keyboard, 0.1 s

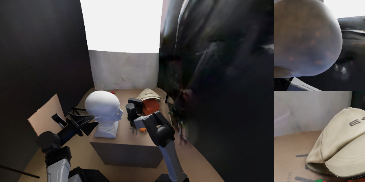R 21 771 581, 21 24 95, 98 1 -22, 58. L -195 520 295, 64 -9 76, -1 -99 -10, 73. Camera 785, 2 71 70, 100 -3 0

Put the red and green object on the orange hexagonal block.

R> r1 x1 L> x1
